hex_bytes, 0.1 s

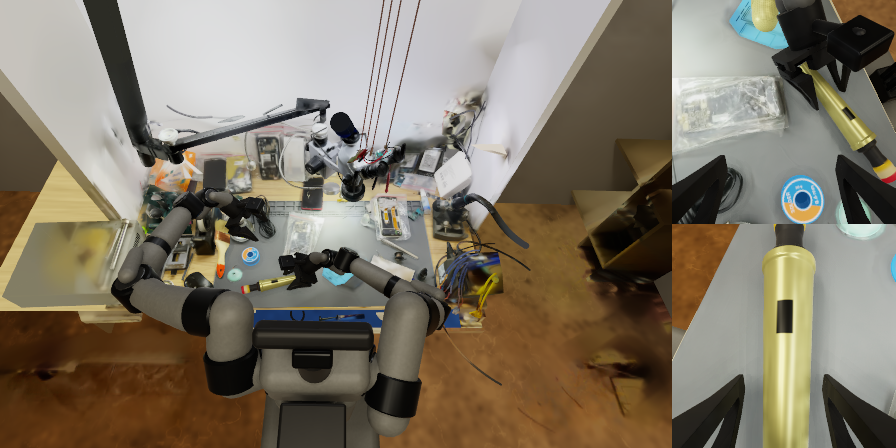R -127 1154 533, -69 69 -21, -29 0 96, 53. L -211 1000 635, 64 75 -20, -29 0 -96, 73. Camera 1172, 2 84 55, 100 -3 0

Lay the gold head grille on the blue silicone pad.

80F8027F680880780053F8008008008008008002E0
